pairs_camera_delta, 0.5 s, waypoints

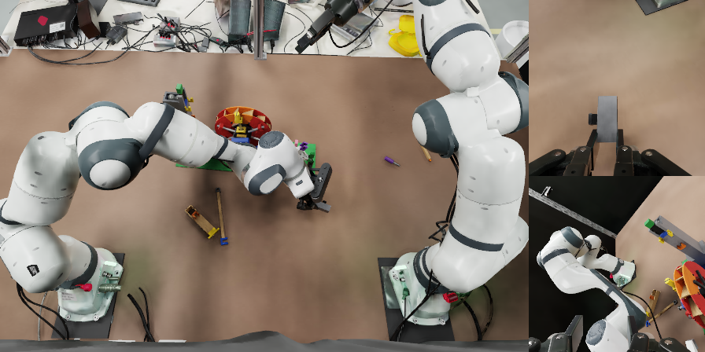R 99 -351 860, -74 67 7, 0 -11 99, 48. L 176 93 1093, 45 55 70, -40 83 -39, 22. Camera 1092, 2 -44 -90

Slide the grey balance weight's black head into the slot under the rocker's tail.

R: position x=+0 y=+0 z=+0 rotation rx=+0.0 ry=-0.1 rz=+0.0 grip=-1 | L: position x=-87 y=-145 z=-119 rotation rx=-22.2 ry=-3.2 rz=-12.3 grip=-22
